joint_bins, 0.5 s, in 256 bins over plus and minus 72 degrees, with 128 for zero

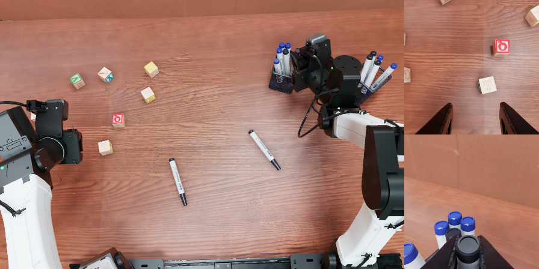R joints -1 112 55 39 -22 -8, 521 -203 138, 89 34 -30, 36 -93 2, 14. L joints 25 70 55 -43 14 21, 296 345 185, 57 -1 -82, 0 -100 1, 35. Camera 29 32 896, 35 2 -94, -3 -100 -3

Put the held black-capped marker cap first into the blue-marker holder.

128 128 128 129 128 128 22 128 128 128 128 128 128 91
